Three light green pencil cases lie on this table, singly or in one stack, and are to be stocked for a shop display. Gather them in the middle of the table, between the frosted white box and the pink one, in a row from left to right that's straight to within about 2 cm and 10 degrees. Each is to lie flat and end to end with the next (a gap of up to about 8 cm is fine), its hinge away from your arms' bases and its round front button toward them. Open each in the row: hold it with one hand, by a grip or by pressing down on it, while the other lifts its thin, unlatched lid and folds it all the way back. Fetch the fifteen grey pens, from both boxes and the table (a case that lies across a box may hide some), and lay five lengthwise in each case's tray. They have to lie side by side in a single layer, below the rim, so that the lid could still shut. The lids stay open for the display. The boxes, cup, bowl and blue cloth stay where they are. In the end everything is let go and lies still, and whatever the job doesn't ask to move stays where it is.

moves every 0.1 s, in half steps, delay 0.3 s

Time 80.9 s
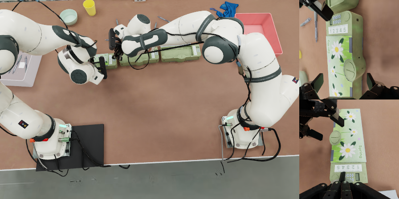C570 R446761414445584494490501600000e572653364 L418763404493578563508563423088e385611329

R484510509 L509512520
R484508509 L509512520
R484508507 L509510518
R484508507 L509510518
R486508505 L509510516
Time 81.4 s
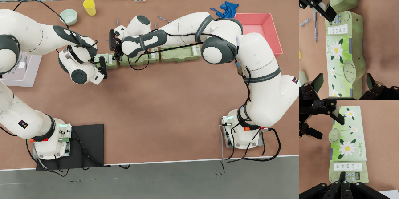C570 R447763415446584494490501600000e571654365 L418764405493578563508563423088e385611330

R488506505 L507510510
R492504504 L506508506
R498500502 L502502500
hold
R504496500 L498494498
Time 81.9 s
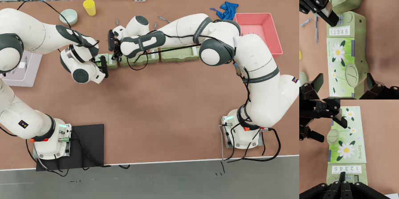C570 R444764415446584494490500599000e570657364 L419765407493577563508564423088e387612332

R504496498 L498492498
R504498498 L498492498
R504498498 L498492498
R504498498 L498492498
R504498498 L498492498
R504498498 L498492498
R504498498 L498494498
R504498498 L498496498
R504498498 L496498496
R504498498 L496500494
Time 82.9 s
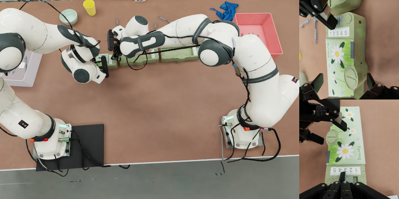C570 R444765416446584494490500599000e570657364 L419765408493577563509564424088e387613333

R504498498 L496500494
R504498498 L496500496
R504498498
R504498498
R502498496
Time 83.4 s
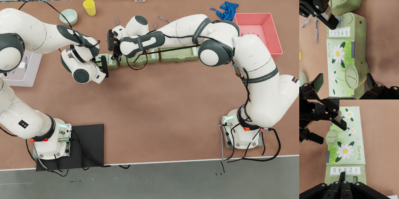C570 R444765416446584494490500599000e570657365 L419765407493577563509564424088e387613332

R502498496
R502498496
R498494500 L498502510
R494490506500502502500 L493502520
R491490512 L495502528
R493492516 L496502534
R493496522 L500502538
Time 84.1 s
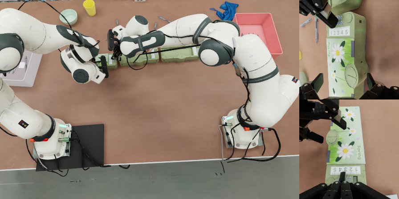C570 R444764416446584494490500599000e570657365 L419765407493577564509564424088e387612332

R491498528 L504504540
R489500529 L506508538
R485500529500500504500 L506512534
R483504527 L507516530
R481506523 L507518526
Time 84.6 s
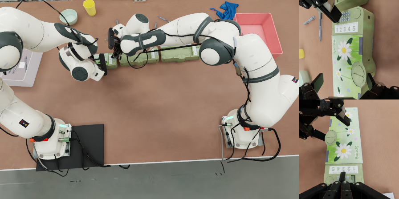C570 R445763418446584494490500600000e570657365 L417764411492576565509565425088e386612333

R479508519 L507520522496504502500
R477510515 L507522520496504502500
R477512513 L504520508494504502500
R477514513 L500518500494502502500
R477516513 L480516497
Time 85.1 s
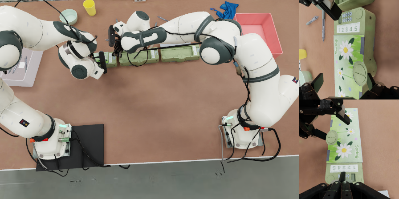C570 R446761420446584494491501600000e571657366 L417762414493575565509566425088e385613333

R477512513 L464514494
R477506513502500506500 L452512494
R479496513502500506500 L460510494
R479490513502500506500 L466504496
R483488511502500506500 L474500497
